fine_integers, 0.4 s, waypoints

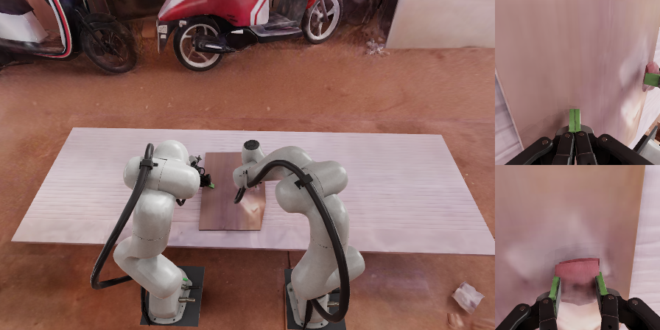R 493 -42 44, -1 -1 -100, 1 -100 1, 44. L 490 172 29, -1 -66 -75, 0 -75 66, 0. Camera -195 -36 1254, 56 1 -83, 3 -100 0
49337,-4176,4392,31349,139,-226,4436,48996,17223,2861,24210,-100,-153,0

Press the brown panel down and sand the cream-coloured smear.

50066,-3566,3148,31393,-31,16,486,49348,17797,1488,24457,0,-82,6
